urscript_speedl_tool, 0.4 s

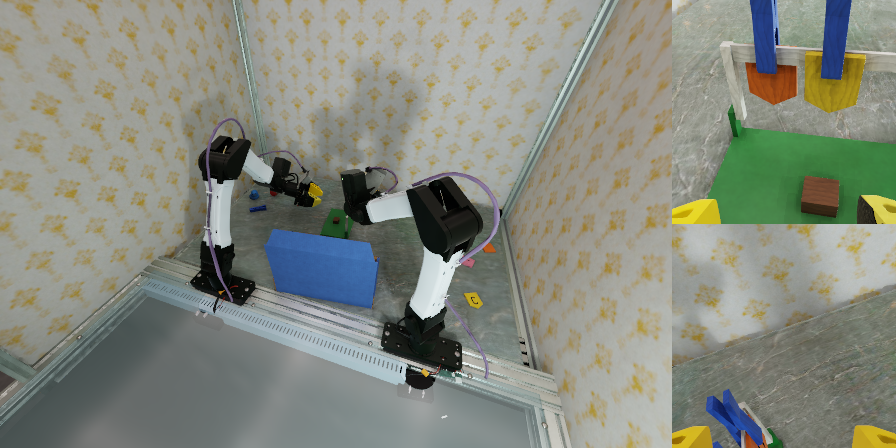R 107 489 779, 32 23 92, 86 34 -39, 51. L -68 598 892, 96 29 -5, -6 0 -100, 48. Camera 710, 0 64 77, 100 0 0

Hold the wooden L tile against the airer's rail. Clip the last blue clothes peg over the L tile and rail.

speedl(in_tool([0.039, 0.226, 0.038, -0.82, -0.48, 0.67]), a=5) # right
rq_move(89) # right
speedl(in_tool([-0.108, -0.064, -0.168, 0.24, -1.05, -0.25]), a=5) # left
rq_move(124) # left
